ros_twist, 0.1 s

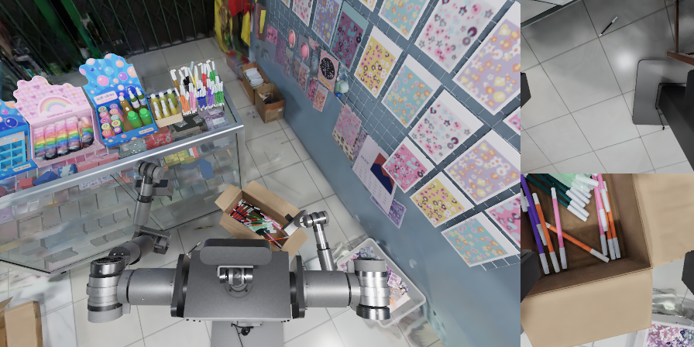R 386 -227 -337, 28 14 -95, 66 -75 8, 73. L 452 425 -171, -2 0 -100, 3 -100 0, 80. Camera -100 -39 1101, 48 -2 -88, 1 -100 2

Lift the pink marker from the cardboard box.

right_twist: {linear: {x: 0.033, y: 0.149, z: -0.194}, angular: {x: -0.22, y: 0.48, z: 0.39}}
right_gripper: {position: 0.068}
left_twist: {linear: {x: 0.000, y: 0.000, z: 0.000}, angular: {x: 0.00, y: 0.00, z: 0.00}}
left_gripper: {position: 0.080}
